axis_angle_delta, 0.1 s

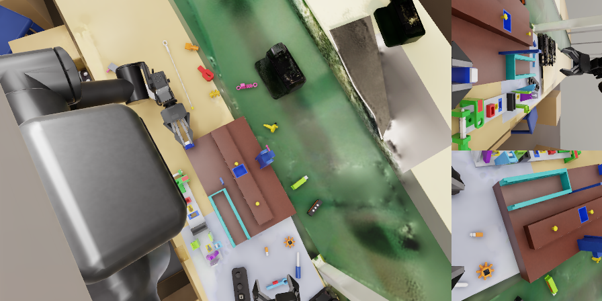R 200 -331 151, 20 55 -81, 94 -34 0, 83. L 169 162 94, -7 -96 -26, -100 7 0, 18. Camera 192 -67 973, 8 16 -98, 88 -48 0

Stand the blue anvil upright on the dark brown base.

right rotation: -0.65 -0.06 -0.75 0.1; gripper: 8.2
left position: 0.0 0.0 0.0; gripper: 0.2
